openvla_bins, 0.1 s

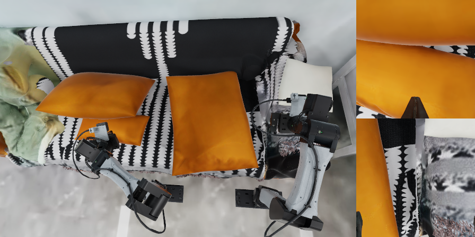R 404 9 768, 12 -12 99, 99 4 -12, 98. L -317 69 964, -4 -52 85, 98 -19 -7, 0. Camera 1067, -12 -36 -93

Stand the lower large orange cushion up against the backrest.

128 128 128 128 128 128 255 121 129 132 134 126 126 0
